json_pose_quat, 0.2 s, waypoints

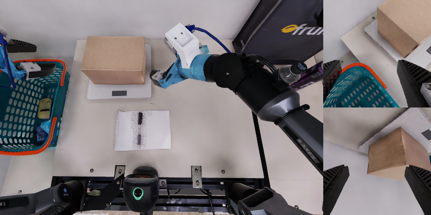R 403 -37 171, 51 49 -71, -68 73 1, 90. L 427 372 169, 53 -43 -73, -66 -75 -3, 90. Camera 141 -24 583, 28 1 -96, 1 -100 -1
{"right": {"position": [0.403, -0.037, 0.171], "rotation": [0.352, -0.337, 0.861, 0.145], "gripper": 0.090}, "left": {"position": [0.427, 0.372, 0.169], "rotation": [0.114, 0.869, -0.334, 0.346], "gripper": 0.090}}

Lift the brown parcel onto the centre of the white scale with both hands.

{"right": {"position": [0.395, -0.043, 0.174], "rotation": [0.348, -0.343, 0.861, 0.140], "gripper": 0.096}, "left": {"position": [0.409, 0.372, 0.176], "rotation": [0.126, 0.869, -0.342, 0.334], "gripper": 0.096}}
